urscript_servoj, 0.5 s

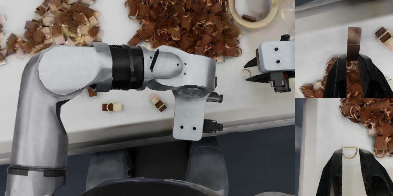R joints -38 -69 45 20 30 -13 76, 231 -182 55, -10 66 -75, 99 9 -6, 20. L joints -98 14 -98 7 -2 -9 -67, 185 -61 49, -10 -2 -100, 9 100 -3, 14. Camera 133 -6 715, 8 3 -100, -1 -100 -3
servoj([-0.6699, -1.2111, 0.7860, 0.3498, 0.5207, -0.2206, 1.3283]) # right
rq_move(194) # right
servoj([-1.7175, 0.2524, -1.7035, 0.1217, -0.0271, -0.1583, -1.1654]) # left
rq_move(212) # left

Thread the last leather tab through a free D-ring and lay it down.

servoj([-0.6858, -1.2167, 0.8413, 0.2752, 0.6645, -0.2136, 1.3065]) # right
rq_move(255) # right
servoj([-1.7062, 0.4269, -1.6661, -0.1207, -0.1058, 0.1013, -1.1469]) # left
rq_move(255) # left
